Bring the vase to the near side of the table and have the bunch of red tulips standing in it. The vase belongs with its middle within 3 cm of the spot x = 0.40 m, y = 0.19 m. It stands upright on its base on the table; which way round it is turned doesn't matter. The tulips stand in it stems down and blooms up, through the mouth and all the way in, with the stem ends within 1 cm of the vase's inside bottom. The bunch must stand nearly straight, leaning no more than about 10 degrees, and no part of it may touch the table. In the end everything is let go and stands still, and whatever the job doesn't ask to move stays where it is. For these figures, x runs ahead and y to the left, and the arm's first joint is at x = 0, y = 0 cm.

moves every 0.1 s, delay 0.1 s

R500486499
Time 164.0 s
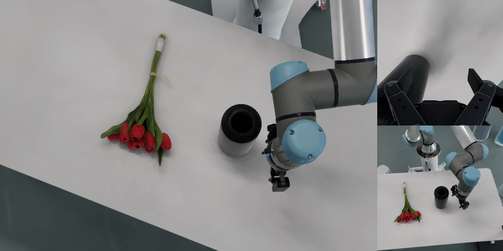C577 R545825303493600504503504400088

R501472499
R502452498
R502443498
R496446504499494499500
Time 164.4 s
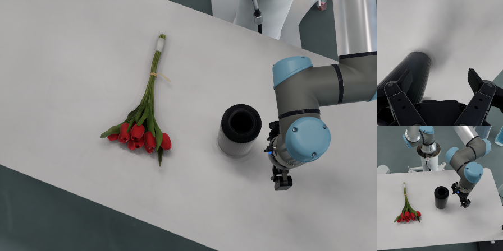C577 R545811303493600504503504400088

R490456511500488499500
R477476524500477498487
R469489531500470497487
R462498538499465496477
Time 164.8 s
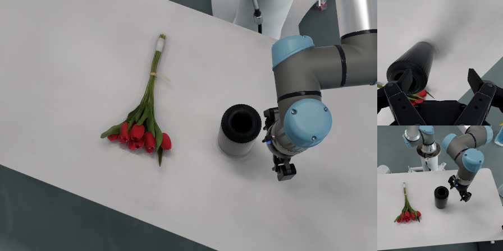C577 R539801310495600503527504404076

R463498537499465496489
R464498536499466497482
R466499535500467497491
R475500526500474498488
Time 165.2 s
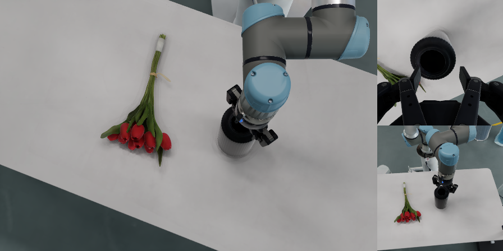C577 R526801323498600501566501424058

R483501517500480498495
R491507508499490499500
R493512507499496499500
R497509504
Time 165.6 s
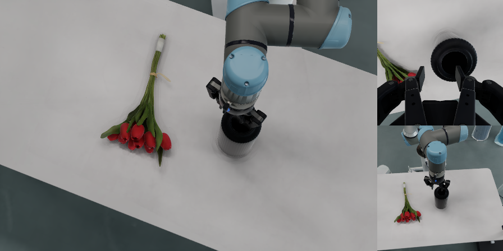C577 R521802328500600500578500437053

R498503502
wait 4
R499501500
R499504500
R499507500
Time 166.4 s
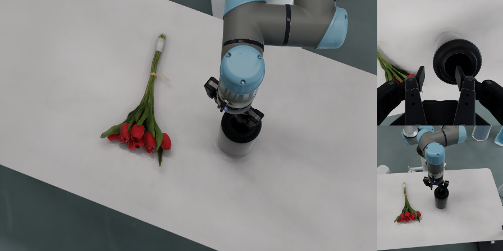C577 R521804329500600500577499437053

R500509501
R500509501
R500509501
R500509500
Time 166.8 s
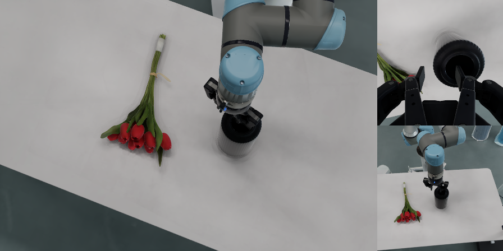C577 R521807329500600500577499437053

R500509500
R500509500
R500509500
R500509500
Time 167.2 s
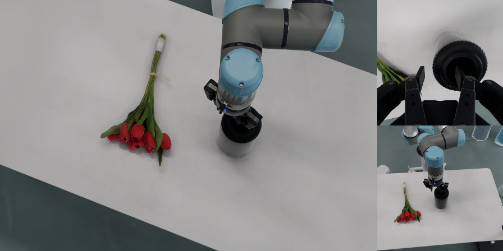C577 R521809329500600500577499437053

R500509500
R500509500
R500509501
R500506501
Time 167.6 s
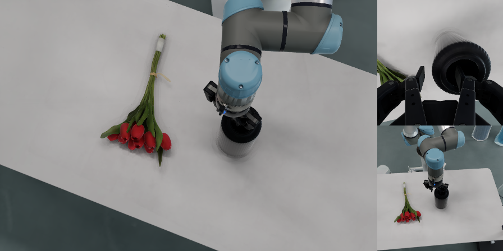C577 R521812329500600500577499437053

R500504501
hold
hold
hold
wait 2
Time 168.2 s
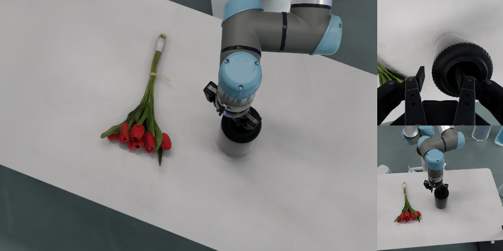C577 R521813329500600500577499437053

hold
R500500500501500501460
R500500500501500501460
R500500499501500501460
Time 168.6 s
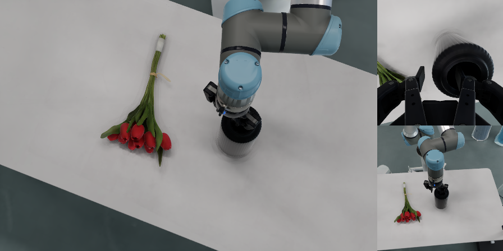C577 R520813329500600500577500437045

R501500499500500500463
R501499499500500500473
R501499500500500500473
R499491504500500500473
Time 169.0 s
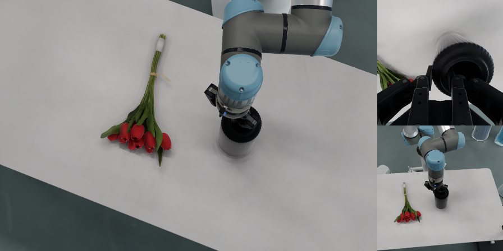C577 R521813329500600501577501437027

R498482508
R494481524
R490487537
R486496555
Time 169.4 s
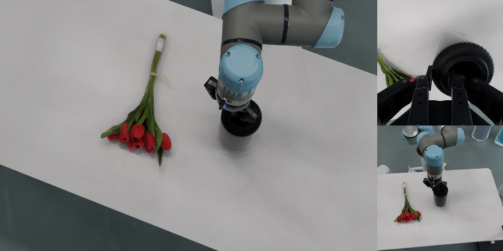C577 R519808336500600501577501437027

R484497561
R483499565
R483498564
R487504552
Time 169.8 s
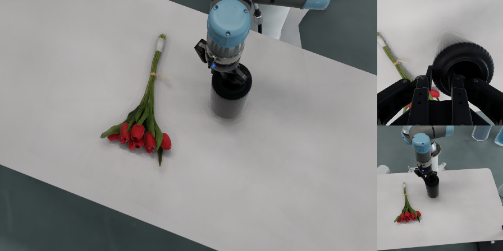C577 R515808356500600501577501437027

R489509541
R494512521
R497511509
R499509500
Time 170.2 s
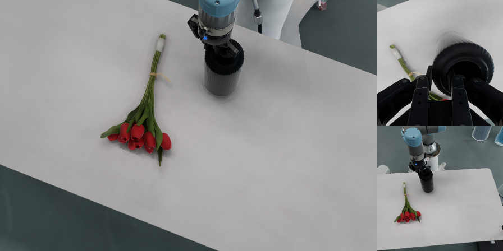C577 R512811369500600501577501437027

R499509500
R499505500
R500502500
hold
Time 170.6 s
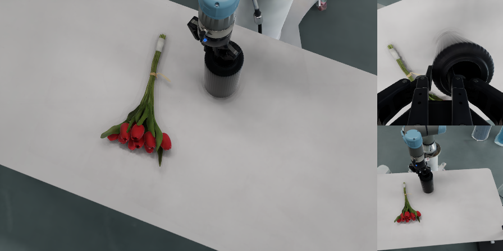C577 R512813369500600500577500437027

hold
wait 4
R500501501500500500526
R500501501500500500526
R500488501500500500526
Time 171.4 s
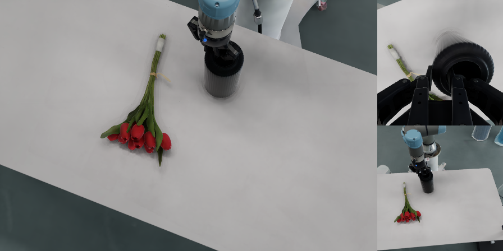C577 R512813369500600500577500437033

R499476501500500500519
R493463496500499500508
R487461492500497500500
R469473481500490500517
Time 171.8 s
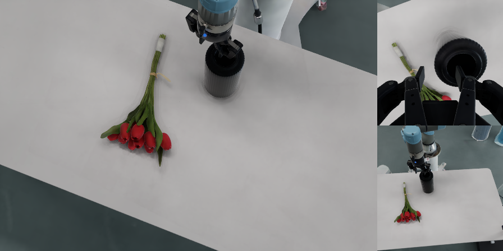C577 R511804368500600500578500437054

R456489474500484500516
R447512469500482500524
R448523469500483500512
R454537473500486500509
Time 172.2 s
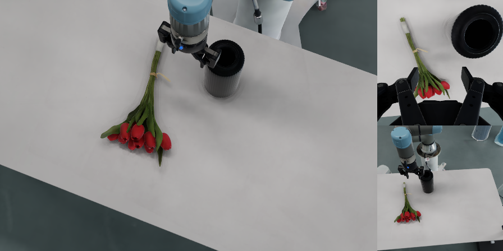C577 R493803358500600500589500455078

R458542476500487500500
R463548479500489500500
R464549479500489500500
R467548480500490500500
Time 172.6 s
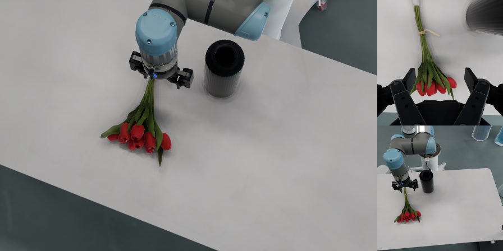C577 R480817350500600500595500467079

R468546481500490500500
R475536486500493500500
R481527490500495500500
R491513496
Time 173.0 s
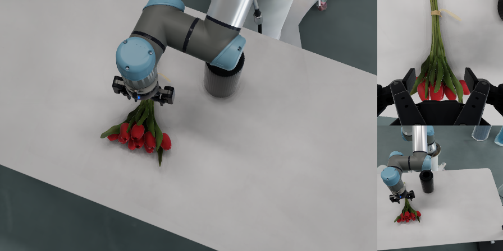C577 R470832344500600500598500478079

R496505498
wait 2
R499504501
R499507501
R499511500
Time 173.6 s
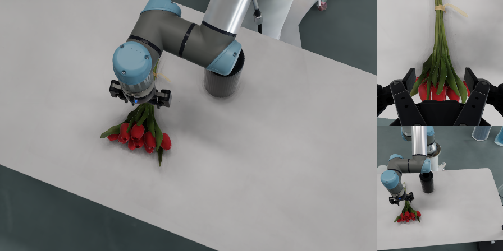C577 R469836343500600500598500479079

R499511500
R499512501
R500512501
R500512501
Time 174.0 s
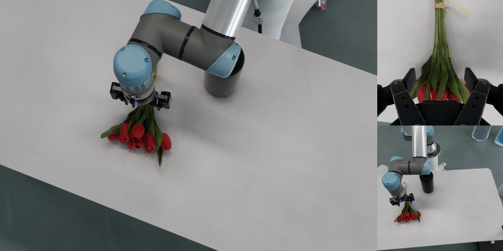C577 R468839343500600500598500479079

R499511500
R499511500
R500512501
R500512501
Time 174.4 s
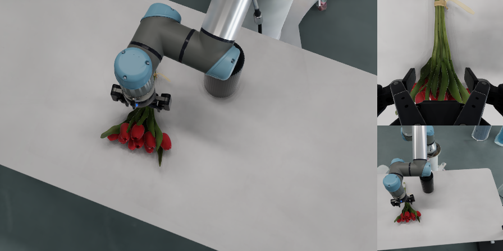C577 R468843343500600500598500479079

R500512501
R499511500
R500511501
R500511501
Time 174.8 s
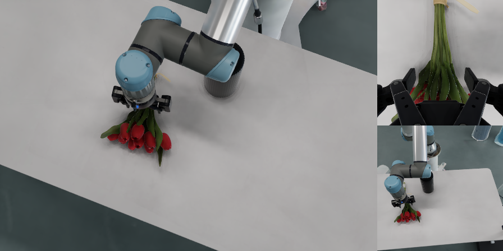C577 R468847343500600500598500479079

R500512501
R500512501
R500512501
R500511501
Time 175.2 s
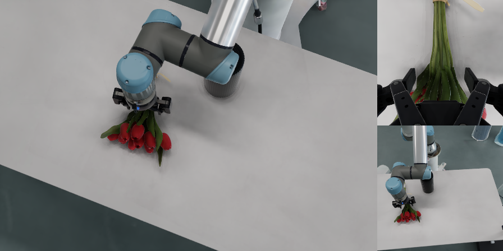C577 R468851343500600500598500479079

R499511501
R499511501
R500512501
R500510501
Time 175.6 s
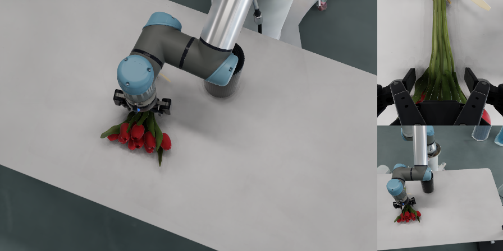C577 R468854343500600500598500479079

R500507501
R500505500
R500505500
R500506501
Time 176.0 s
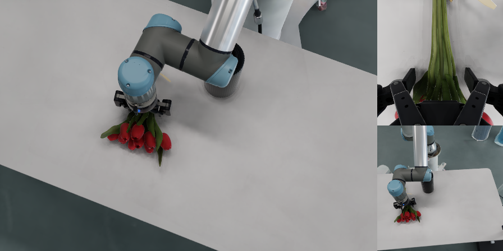C577 R468856343500600500598500479079

R500506501
R500506501
R500505500
R500505501
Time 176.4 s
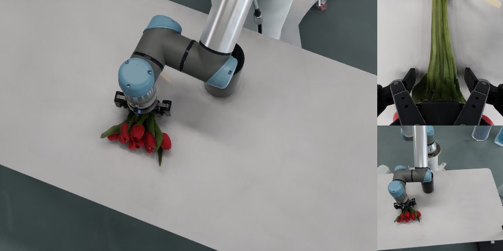C577 R468858343500600500598500479079

R500505501
R500506501
R500506501
R500500500
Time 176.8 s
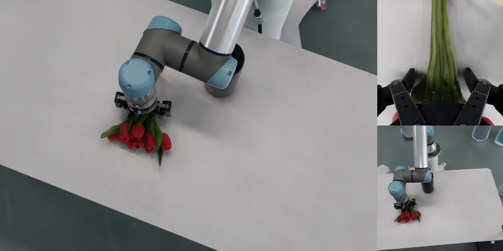C577 R468858343500600500598500479079

R500500500
hold
hold
hold
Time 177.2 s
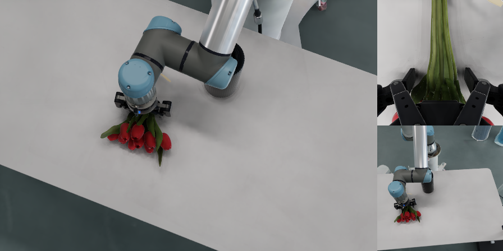C577 R468858343500600500598500479079

hold
R500493500
R500486500
R500486500499500500460
R500492500499500500460
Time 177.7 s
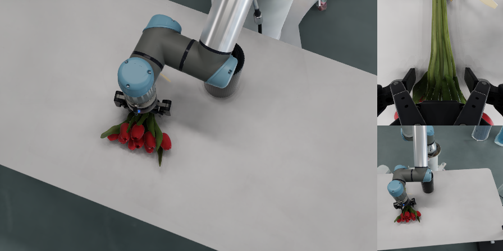C577 R468856343500600500598500479079

R500498500500500500460
R500499501500500500460
R500500501500500500460
R500500501500500500460
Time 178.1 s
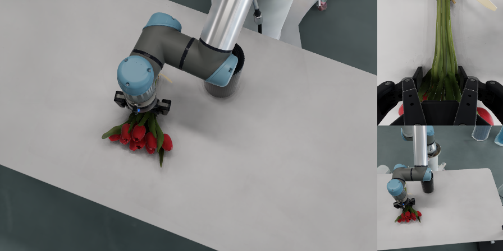C577 R468854343500600499598500479059

R500501501500500500460
hold
R500488500
R500475500
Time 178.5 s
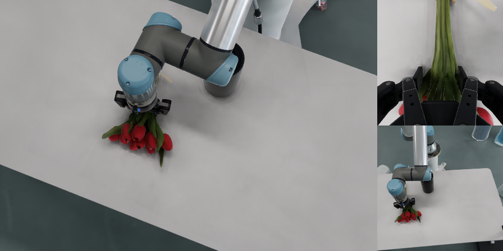C577 R469854343500600499598500479058

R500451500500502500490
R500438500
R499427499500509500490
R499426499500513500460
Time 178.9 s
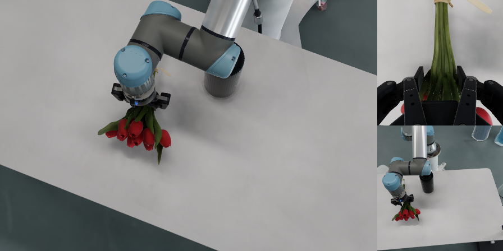C577 R469837343500600500597500477052

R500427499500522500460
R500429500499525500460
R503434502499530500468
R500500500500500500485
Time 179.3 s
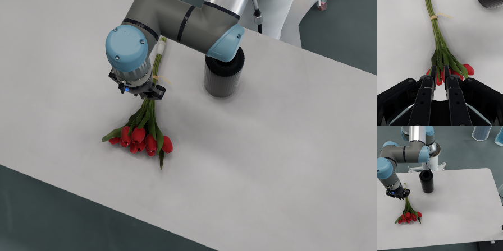C577 R469811343500600500588500452008

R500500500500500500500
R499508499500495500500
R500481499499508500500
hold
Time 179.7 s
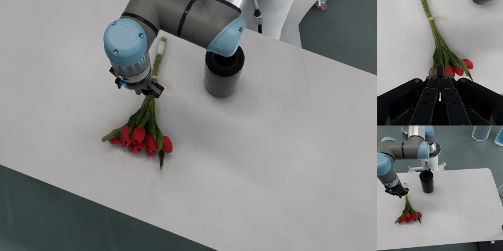C577 R469808343500600499586500448000

hold
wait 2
R500512500500496500540
R500524499501492500540
R501539499501486500540
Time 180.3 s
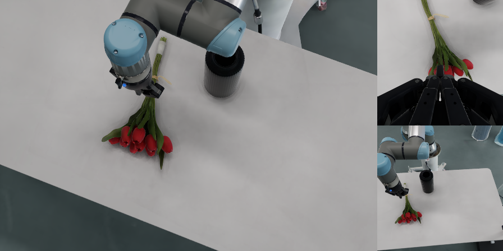C577 R469810343500600499587499450007

R501545498501484500540
R502549498500483500540
R502548497500483500539
R502539498500486500528
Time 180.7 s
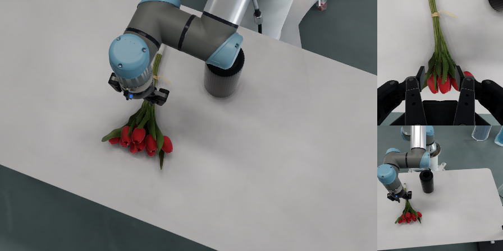C577 R469826343500600500595500468058

R502531498501489500514
R501516499500495500500
R501508499
hold
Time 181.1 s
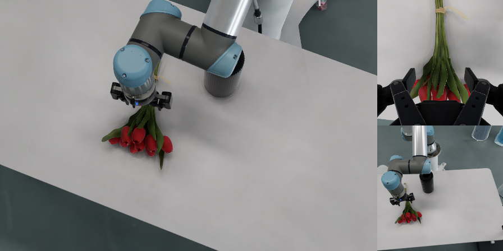C577 R469836342500600500598500479079

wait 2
R500503500
R500507500
R500510500
R500511500
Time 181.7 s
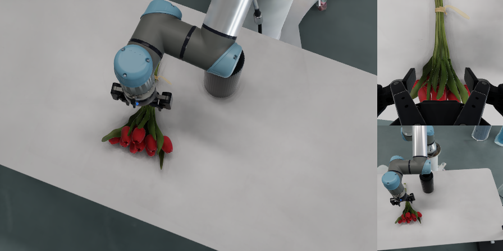C577 R469837342500600500598500479079

R500511500
R500511500
R500511500
R500511499
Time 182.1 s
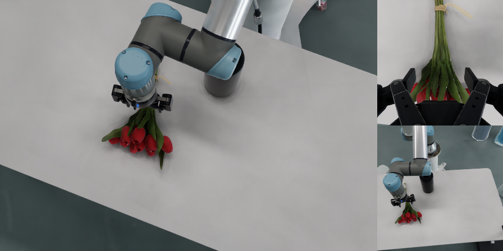C577 R469841342500600500598500479079

R500511500
R500511500
R500511500
R500511500
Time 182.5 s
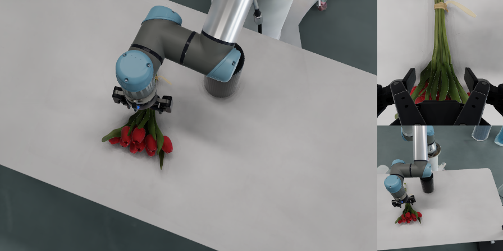C577 R469844342500600500598500479079

R500511500
R501511501
R500511500
R500511501
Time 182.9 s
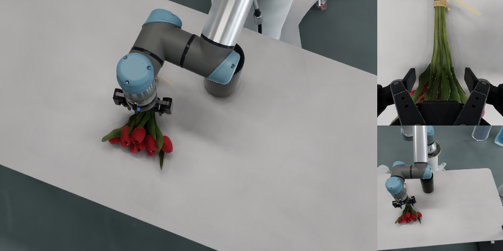C577 R469848342500600500598500479079

R500511500
R500511501
R500511500
R500512500
